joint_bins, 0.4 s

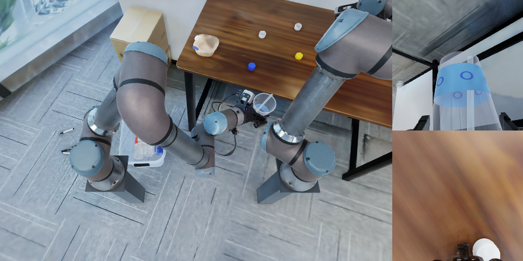R joints 55 -72 89 -106 -91 -71, 571 -645 20, -1 0 -100, -60 80 0, 0. L joints 0 -54 118 -211 -60 -11, 261 -260 -59, 49 -73 -47, 85 51 10, 82. Camera -265 17 834, 42 1 -91, 0 -100 -1

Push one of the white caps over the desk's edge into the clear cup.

133 113 147 124 128 133 1 128 128 128 128 128 128 236
